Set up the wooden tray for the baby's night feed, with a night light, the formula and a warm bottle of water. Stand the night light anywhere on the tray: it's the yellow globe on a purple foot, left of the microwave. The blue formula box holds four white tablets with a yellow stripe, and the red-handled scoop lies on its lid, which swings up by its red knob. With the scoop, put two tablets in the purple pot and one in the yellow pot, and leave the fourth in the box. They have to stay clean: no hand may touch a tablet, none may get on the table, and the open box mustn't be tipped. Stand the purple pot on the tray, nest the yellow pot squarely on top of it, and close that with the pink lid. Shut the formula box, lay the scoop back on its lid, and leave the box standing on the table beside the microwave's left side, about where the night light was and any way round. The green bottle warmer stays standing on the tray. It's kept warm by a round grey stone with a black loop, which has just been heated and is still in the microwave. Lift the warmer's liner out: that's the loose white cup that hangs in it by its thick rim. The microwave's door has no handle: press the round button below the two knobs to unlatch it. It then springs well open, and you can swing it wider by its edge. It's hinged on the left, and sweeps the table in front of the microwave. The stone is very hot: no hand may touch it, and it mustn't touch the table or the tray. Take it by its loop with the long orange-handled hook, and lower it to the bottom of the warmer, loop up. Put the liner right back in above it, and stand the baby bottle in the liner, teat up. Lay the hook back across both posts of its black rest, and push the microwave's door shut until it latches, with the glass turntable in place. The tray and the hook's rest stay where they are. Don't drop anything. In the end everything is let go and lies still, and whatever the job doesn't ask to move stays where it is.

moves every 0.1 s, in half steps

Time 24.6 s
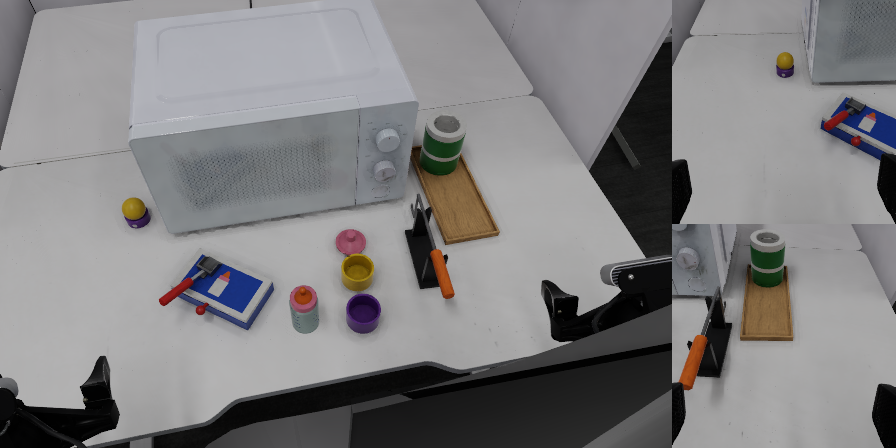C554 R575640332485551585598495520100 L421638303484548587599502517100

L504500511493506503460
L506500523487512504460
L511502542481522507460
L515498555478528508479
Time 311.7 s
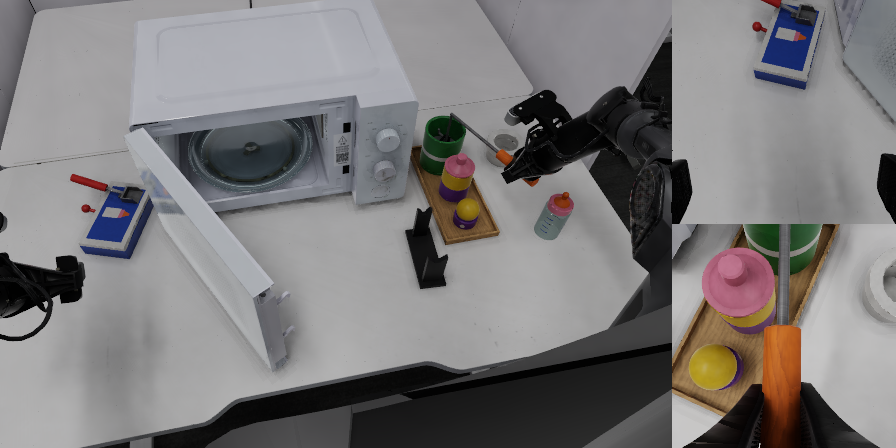C554 R574669403469587537580502560018 L401648338492575565599501511100

R499526496
R497524493496500497490
R497524493
R497524493
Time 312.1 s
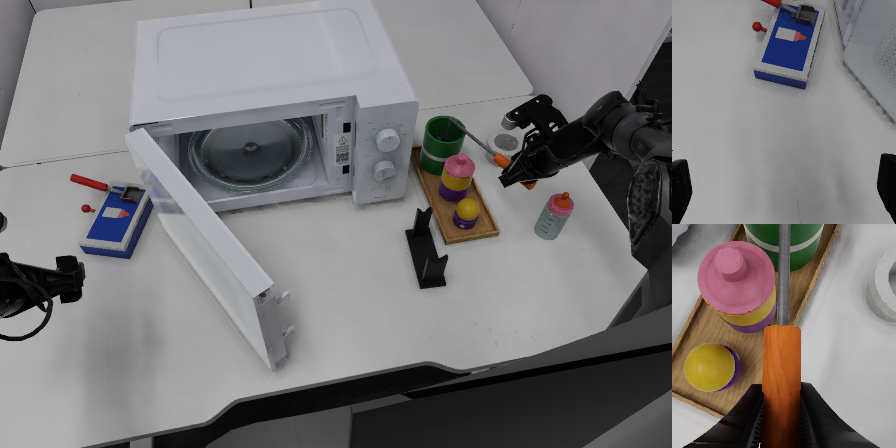C554 R574671403470588537580502560018 L401648338492575565599501511100

R501524492
R501524492
R501524492
R499522492
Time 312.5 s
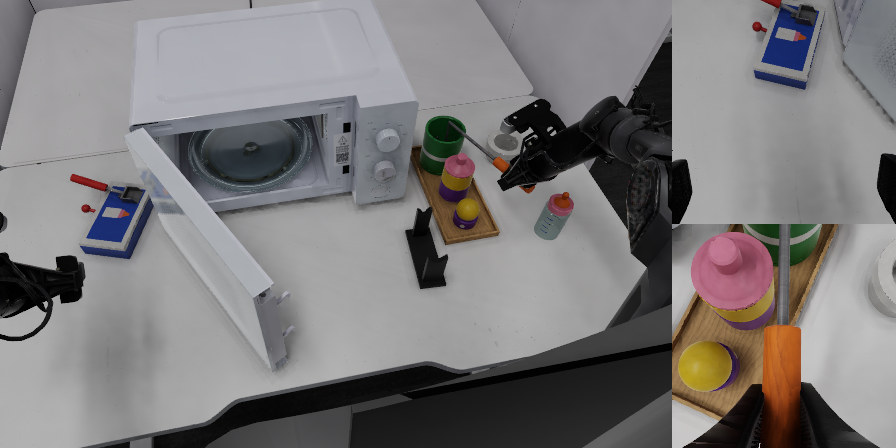C554 R574674403470588537580502560018 L401648338492575565599501511100

R499524492
R502528490
R502528488
R502532488
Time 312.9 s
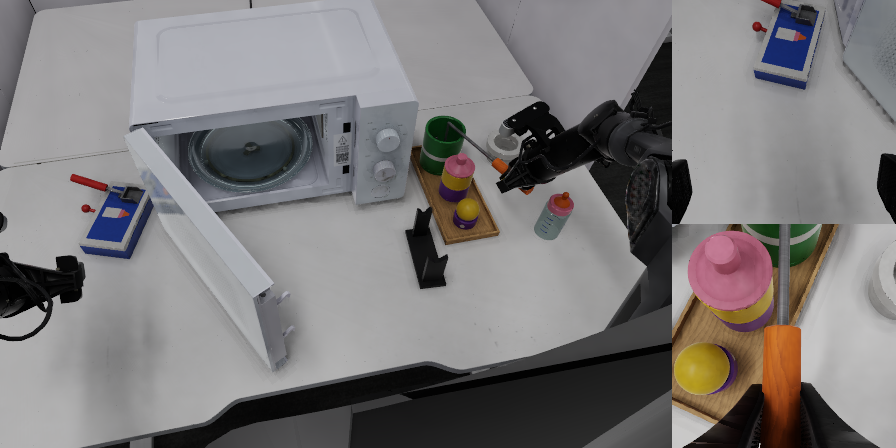C554 R574675404470587538580501560018 L401648338492575565599501511100

R500534488
R500530488
R500524486
R500520486
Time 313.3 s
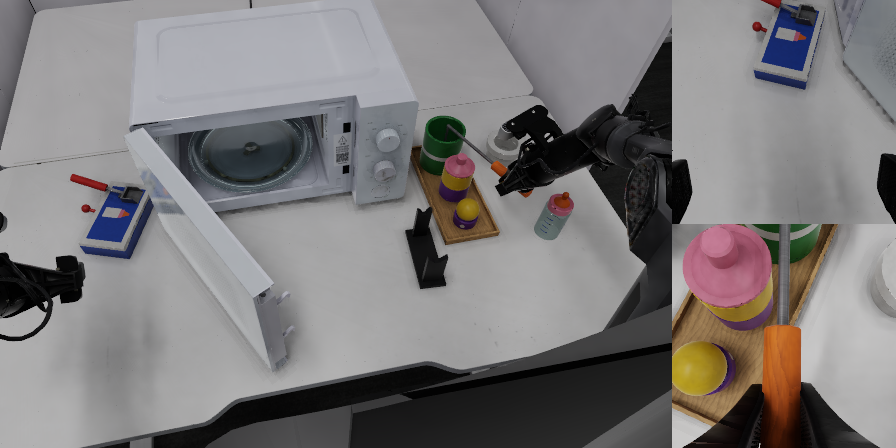C554 R574677404470587538580501560018 L401648338492575565599501511100

R500520486
R500518486
R500518486
R500518486
R500518486
R500518488
R500516488
R500512490
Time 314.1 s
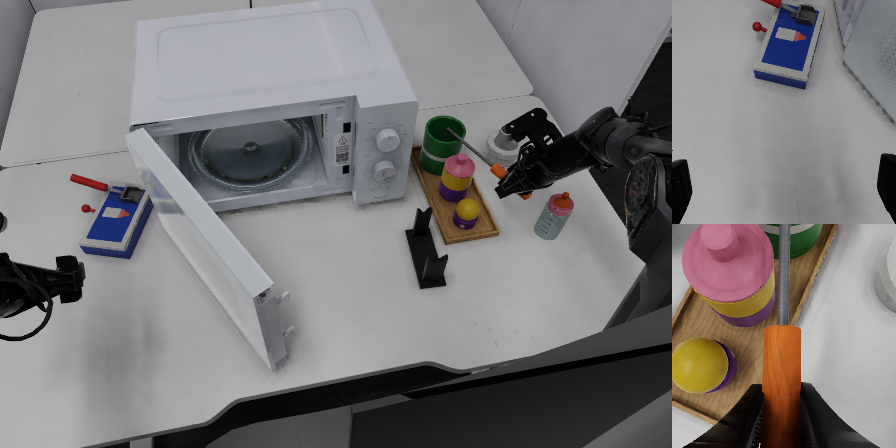C554 R574678403470588538580502560018 L401648338492575565599501511100

R499510492
R499510492
R499510492
R499510492
R499510492
R499508492
R499508492
R499508492
R499508492
R499508492
R499508492
R500500500500500500490
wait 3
R503500492
R509500485
R514498480498498498490
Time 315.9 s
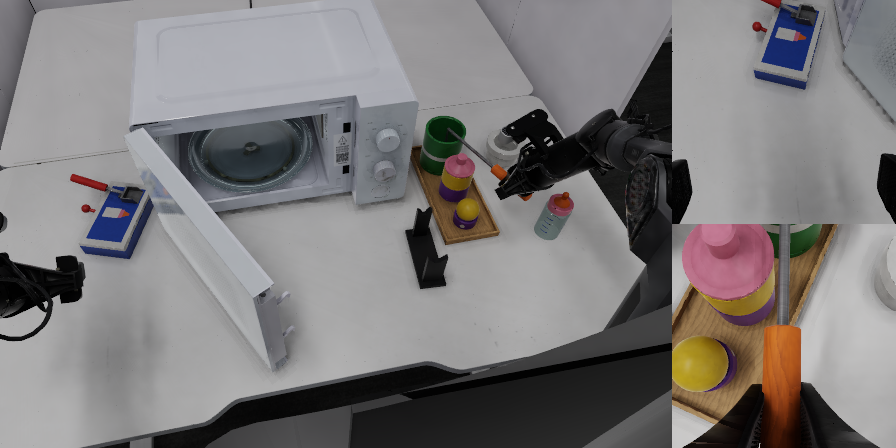C554 R574678403470587538580501560018 L401648338492575565599501511100

R517496474
R517496474496498497490
R517496474
R511496482
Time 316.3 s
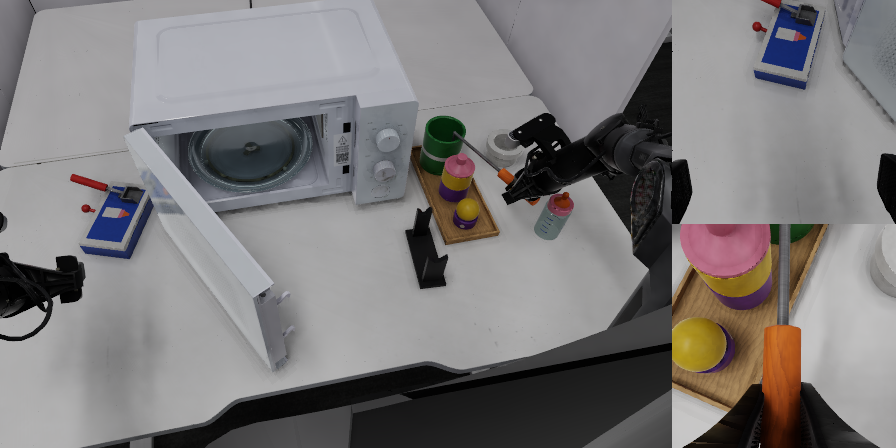C554 R577678400471588538581501559018 L401648338492575565599501511100

R508496487
R503486492
R501474494
R499460496
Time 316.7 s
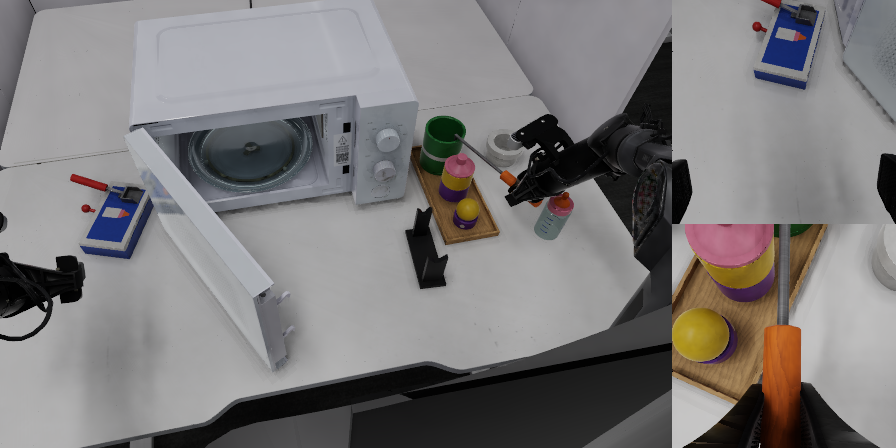C554 R577677398471589536580501560018 L401648338492575565599501511100

R498448502
R496430510
R496418511
R494406511
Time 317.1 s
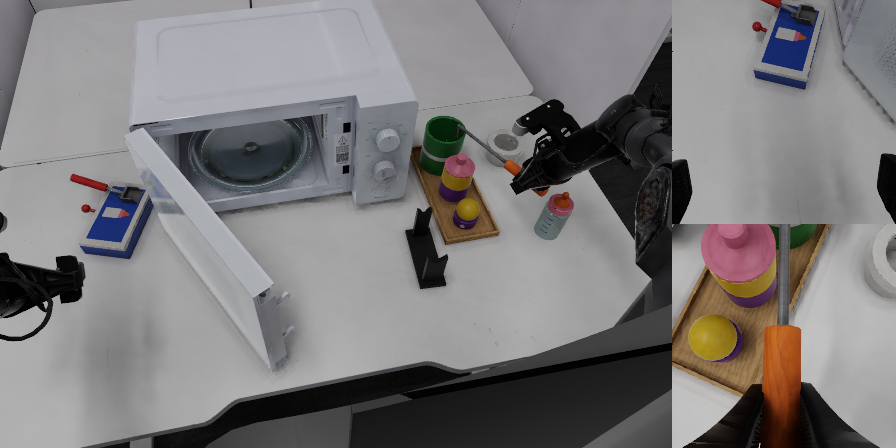C554 R577668399471589535580502560018 L401648338492575565599501511100

R492402509
R492412509
R493424507
R495448505
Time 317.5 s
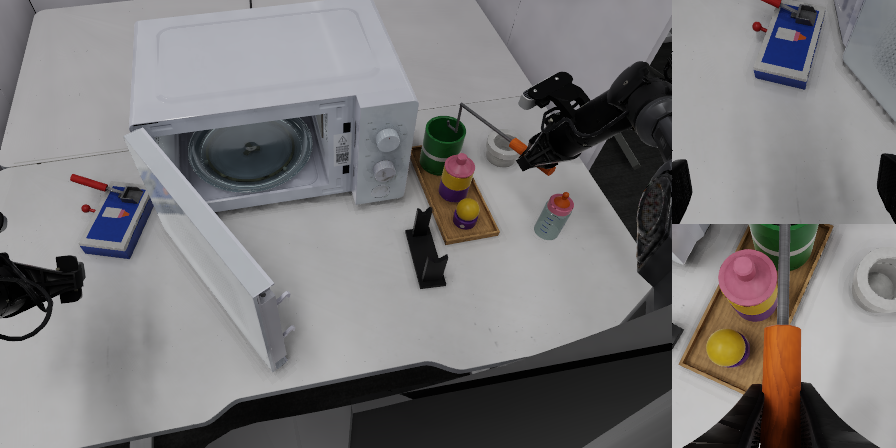C554 R576658399471589535580502560018 L401648338492575565599501511100

R495466503
R497476504
R497478504
R499482504
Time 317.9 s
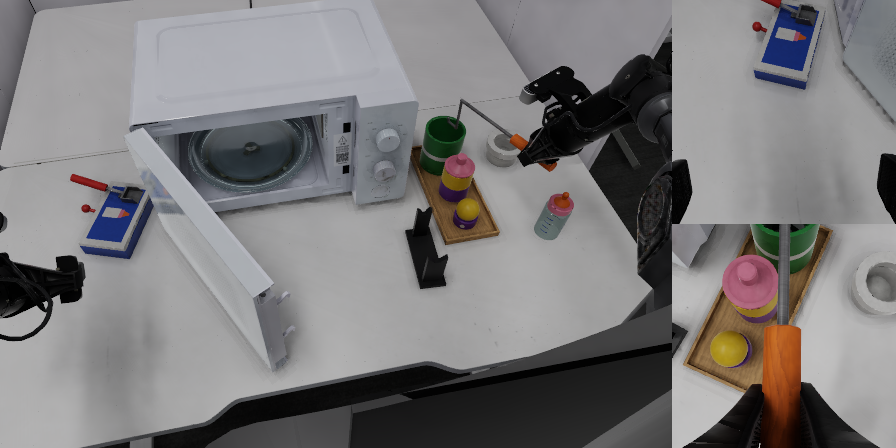C554 R576656399471589535580502560018 L401648338492575565599501511100

R499484504
R499486504
R499486504
R499486504
R499486504
R499486504
R499486504
R499486504
R500488502
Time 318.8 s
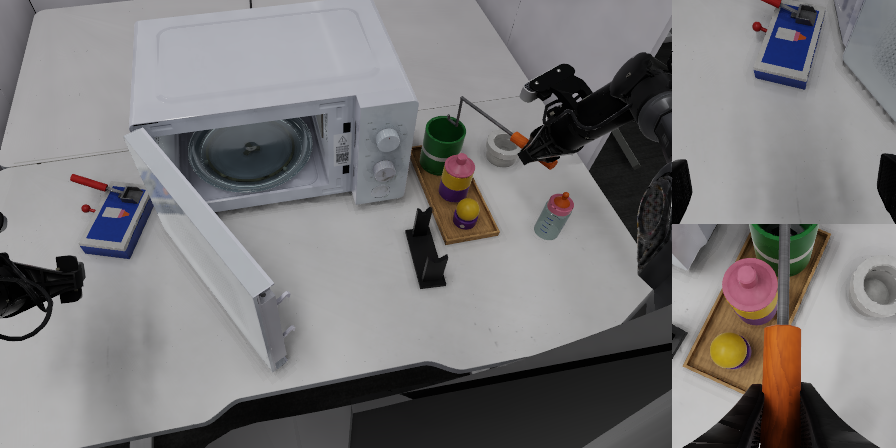C554 R576655400471589536580502560018 L401648338492575565599501511100

R500492502
hold
hold
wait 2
R500484500
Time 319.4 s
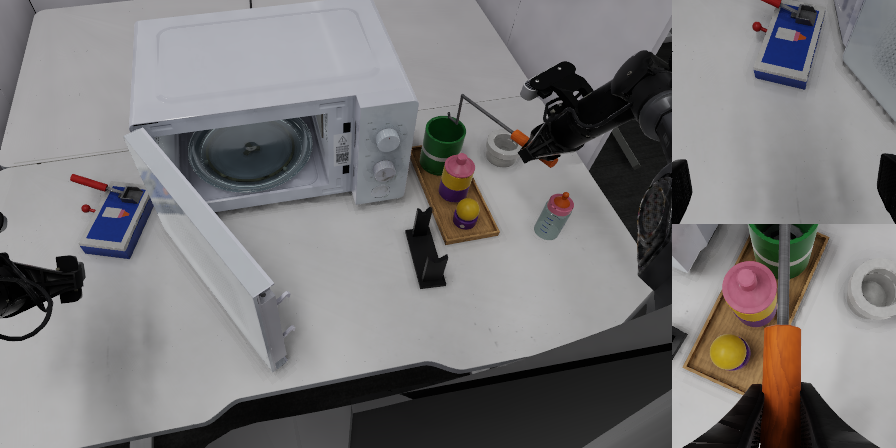C554 R576654400471589536580501560018 L401648338492575565599501511100

R500468498
R480474476500506502490
R462486453500514502490
R457500446500516502490
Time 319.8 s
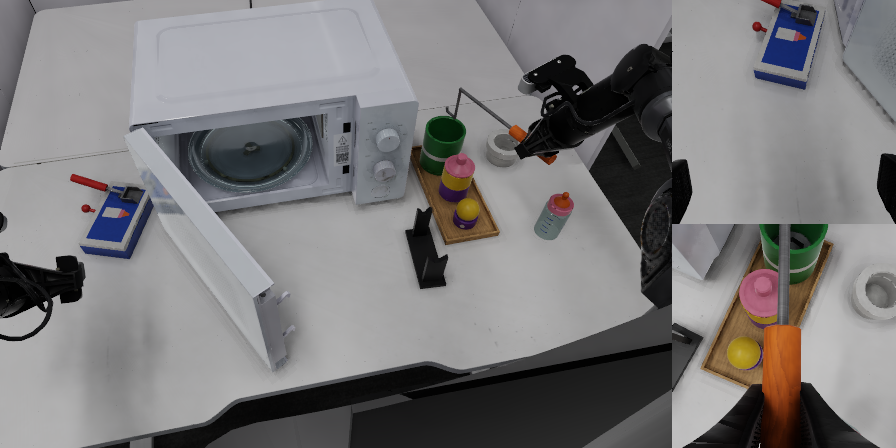C554 R572649396472588538582501558018 L401648338492575565599501511100

R457516444498518502490
R457524442500520502490
R454528439500522502490
R470522460502518500490
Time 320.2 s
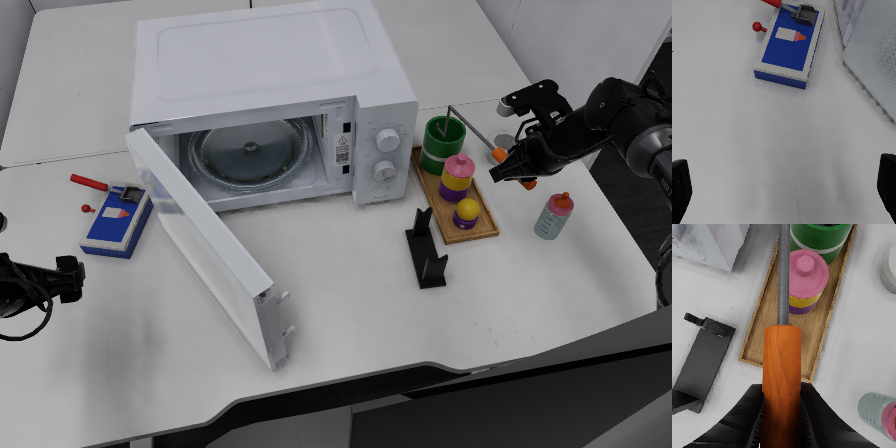C554 R564651385475589539587503550018 L401648338492575565599501511100

R470522460502518500490
R463522455502518500490
R455526443502522500490
R470520460502516500490
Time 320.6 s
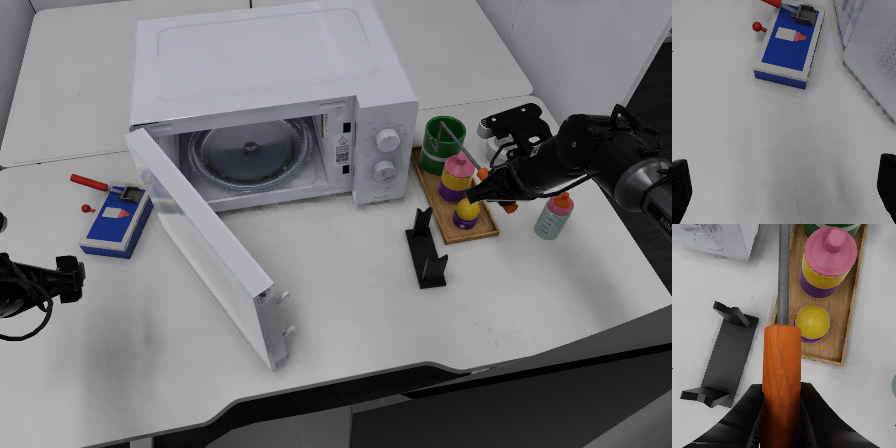C554 R557654377479589541591502541018 L401648338492575565599501511100

R472520461502518500490
R465522455502518500490
R455526443502522502490
R472520463502516500490
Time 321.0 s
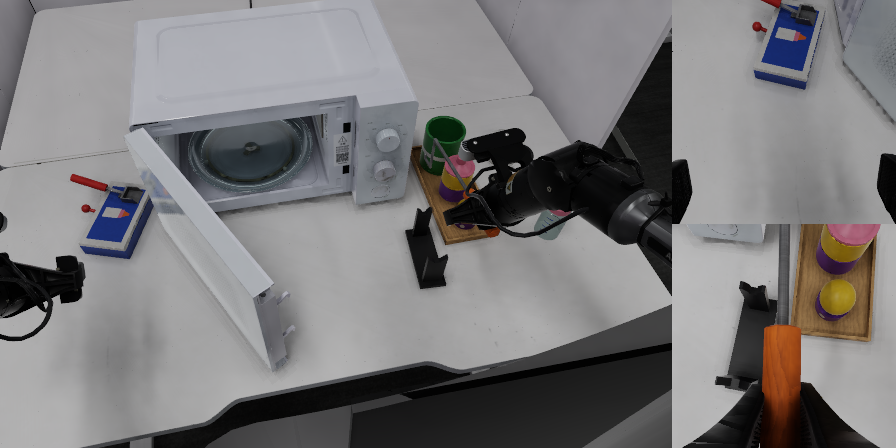C554 R550657368483589543595503532018 L401648338492575565599501511100

R472520463504516501490
R463522455504516501490
R453528441502520502490
R465550455502520500490
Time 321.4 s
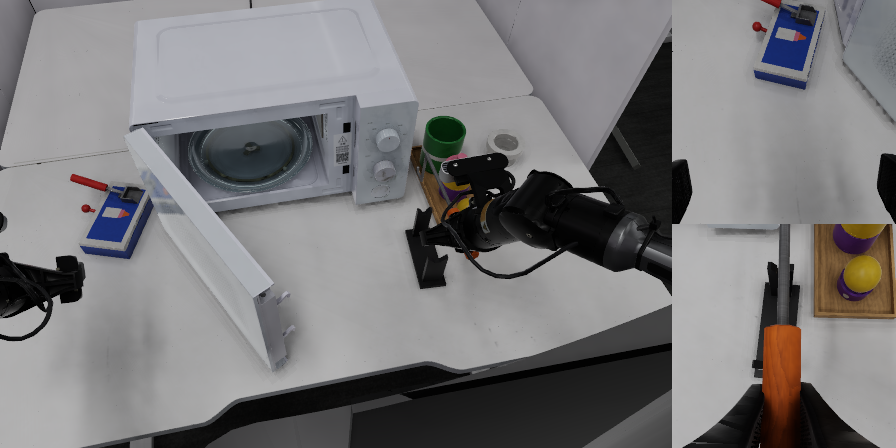C554 R543660361485587546597503524018 L401648338492575565599501511100

R478566472500516498490
R490560486500510498490
R494556497
R495550503
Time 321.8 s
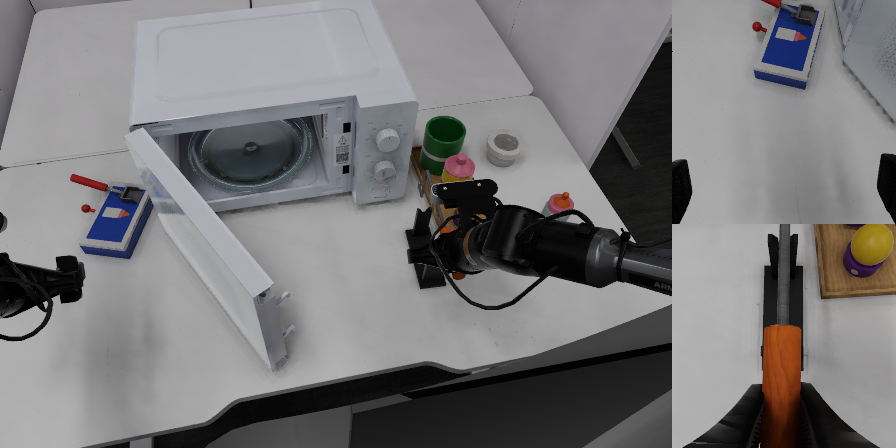C554 R541667358489587548599504517018 L401648338492575565599501511100

R499550506
R501546504
R502538502
R504532503
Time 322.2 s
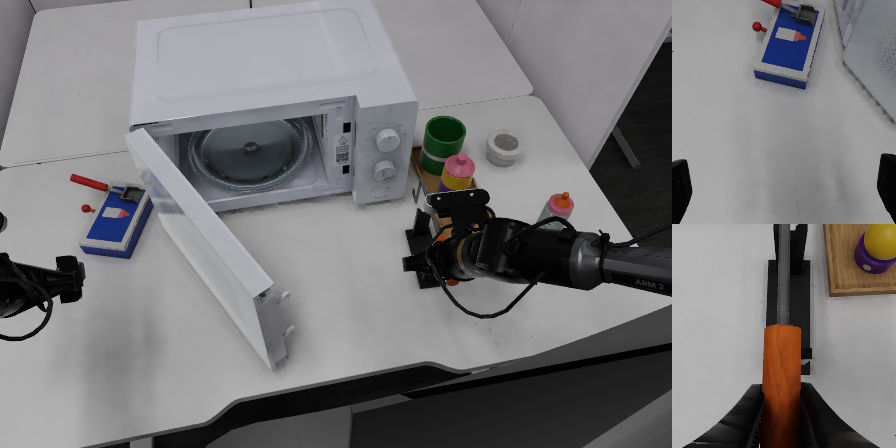C554 R540673359488587548598504518018 L401648338492575565599501511100

R506530503
R506532501
R508532501
R508532501
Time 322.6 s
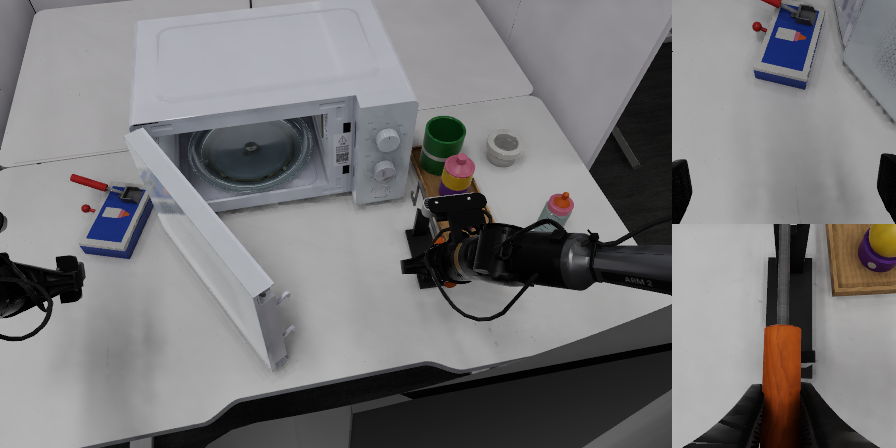C554 R540675360488587549598504518018 L401648338492575565599501511100

R508526499
R507522497
R507516497
R507516497
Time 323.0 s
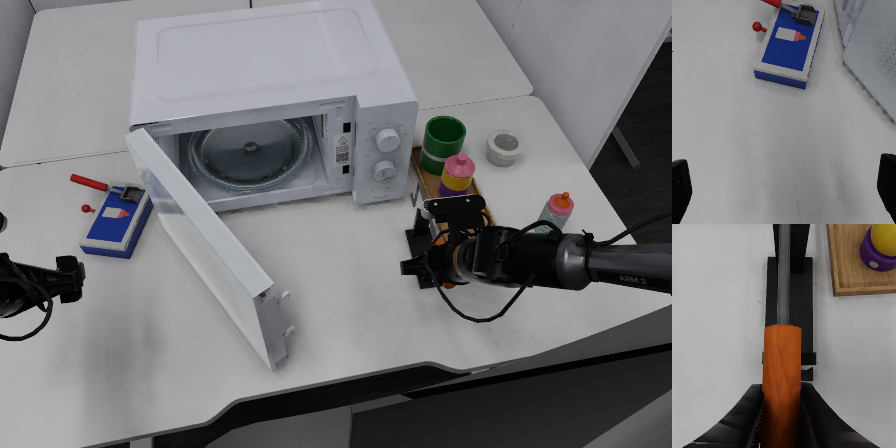C554 R540677360488586549598504518018 L401648338492575565599501511100

R509516495
R509514495
R509514495
R509514495
R509514495
R509514495
R509514497
R509514497
R507512497
R505510497
R505510497
R505510497
R505510497
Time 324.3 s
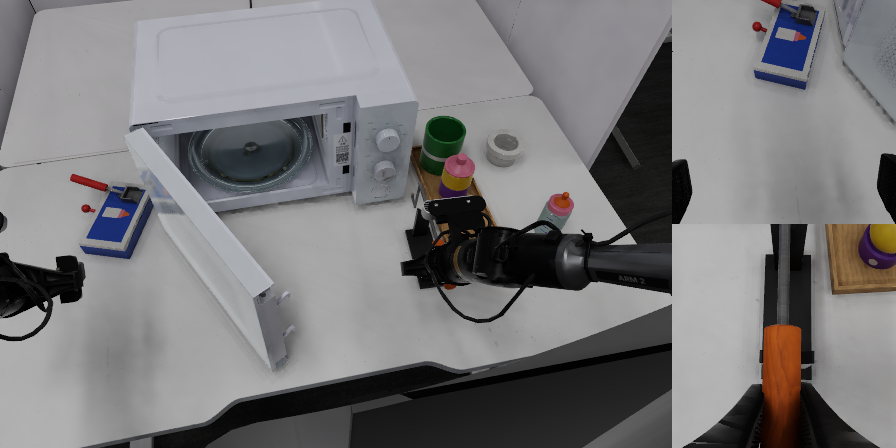C554 R540677360488587549598504518018 L401648338492575565599501511100

R505510497
R504508499
R502506498
hold
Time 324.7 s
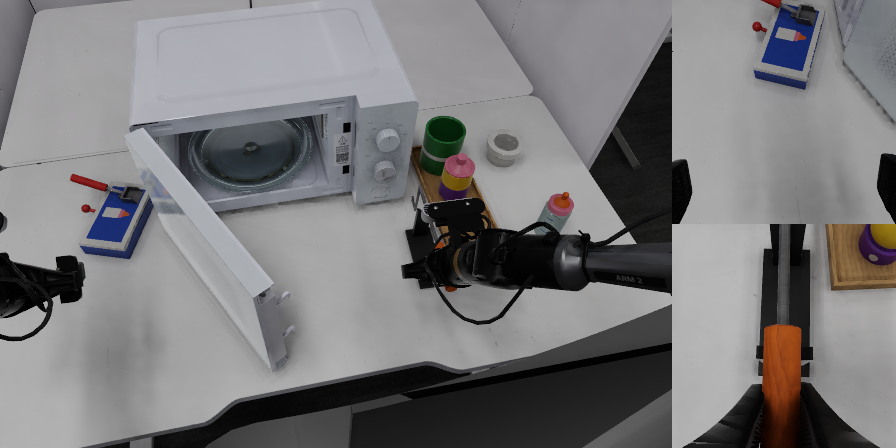C554 R541678360489587548598502518018 L401648338492575565599501511100

hold
hold
hold
R502506500
R502512500
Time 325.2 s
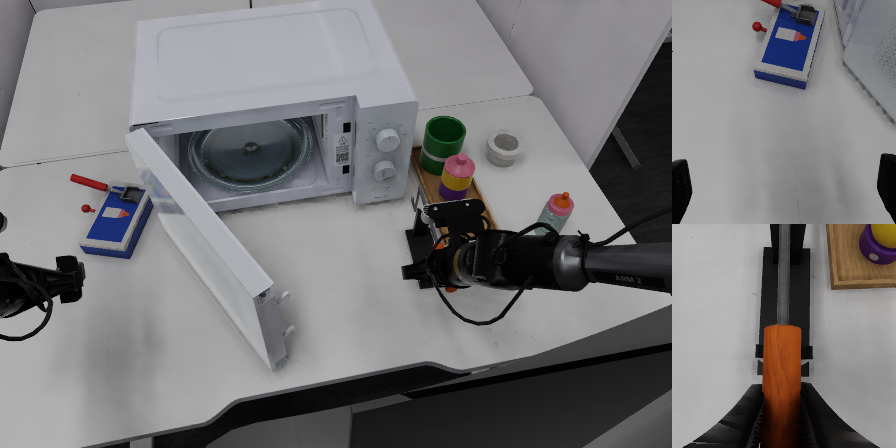C554 R541679360489587548598502519018 L401648338492575565599501511100

R502512500500502498490
R502512502
R500514502
R500512500
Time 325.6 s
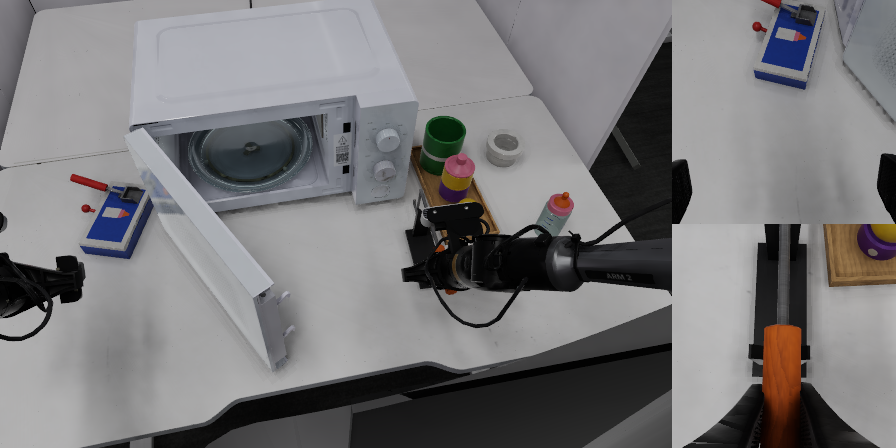C554 R541681360490587548598501518018 L401648338492575565599501511100

R498512500
R498512500
R498514500
R498516500
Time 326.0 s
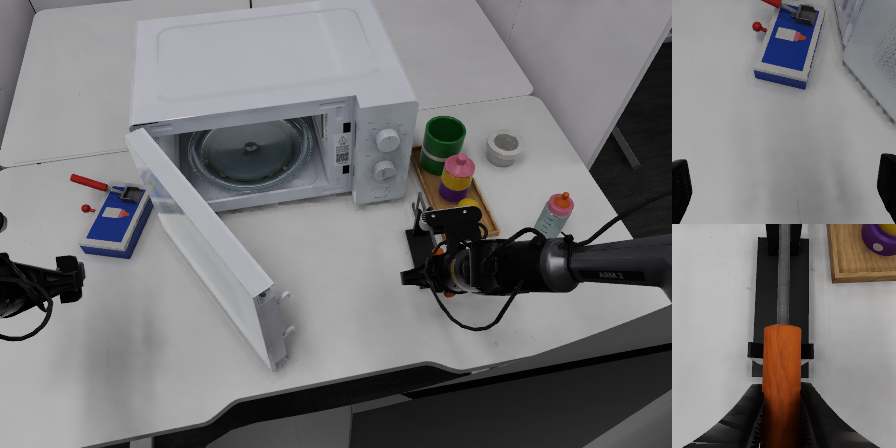C554 R541683360490587548598501518018 L401648338492575565599501511100

R500516500
R500516500
R500510500
R502506498
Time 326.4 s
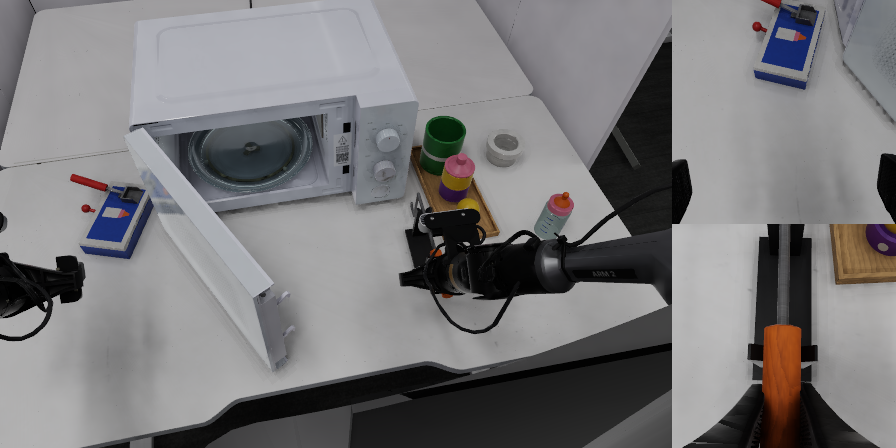C554 R540685361489586549598502518018 L401648338492575565599501511100

R503506496
R500500500500500500490
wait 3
R500500500500500500533
R500500500500500500533
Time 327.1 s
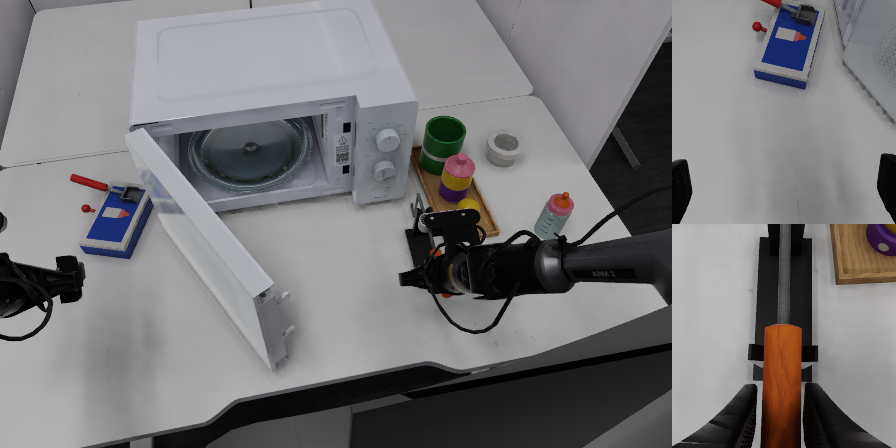C554 R540685361489586549598502518025 L401648338492575565599501511100

R500500500500500500525
R502500500500500500506
hold
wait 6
R502486490
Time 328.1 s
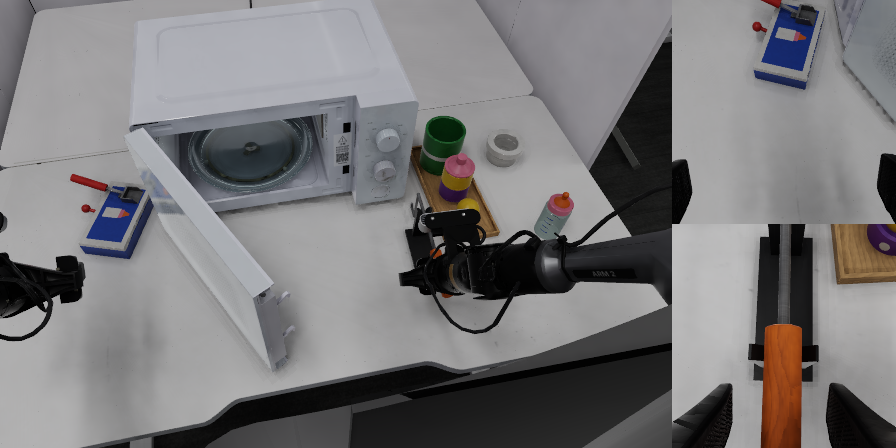C554 R540685361489586549598503518050 L401648338492575565599501511100

R503470482
R512436476
R523408474498504498500
R530416505500504498540
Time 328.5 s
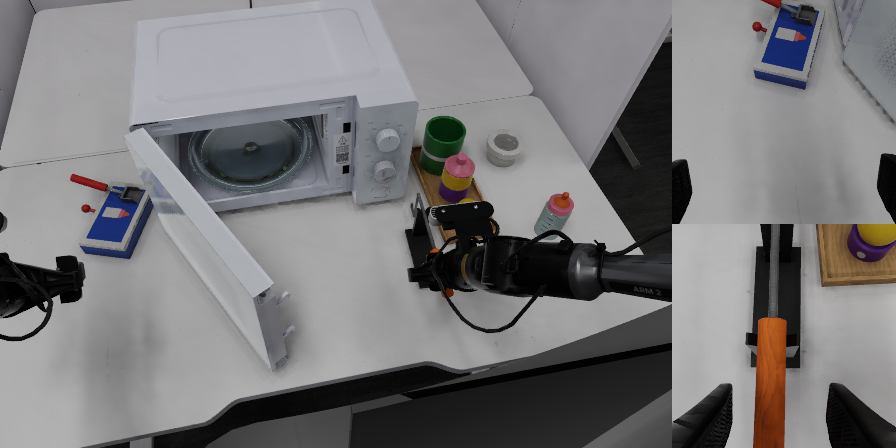C554 R543675358490586550599502517057 L401648338492575565599501511100

R534438536500506500540
R534456561500504500535
R522468550502502502516
R517474554503502505505
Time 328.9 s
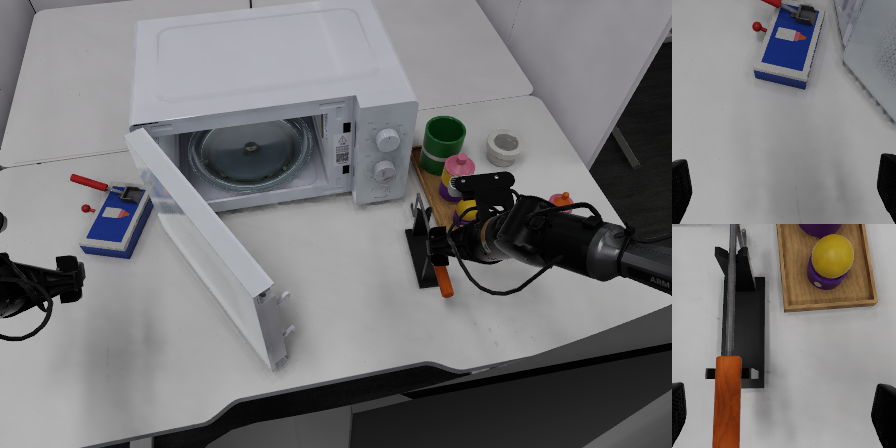C554 R550669365493587549599500514099 L401648338492575565599501511100

R521478565503504505500
R527476578504504503500
R516478560
R516482562503502505500
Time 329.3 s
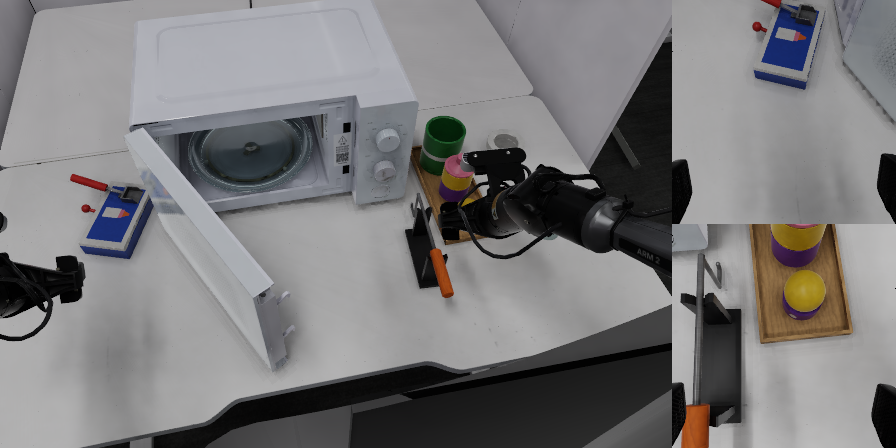C554 R555667374494587549599500512099 L401648338492575565599501511100

R523486569505504505500
R530486582506504503500
R519486564506502503500
R519486566506502503500
